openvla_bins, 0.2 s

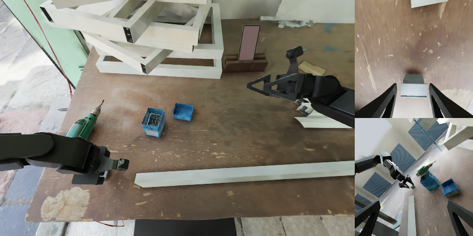R 233 -91 454, -100 1 2, 2 -25 97, 99. L -237 170 501, -1 51 86, -2 86 -51, 47. Base. Camera 560, -2 -51 -86

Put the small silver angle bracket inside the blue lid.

128 128 128 128 128 128 254 130 128 130 129 130 128 122 128 128 128
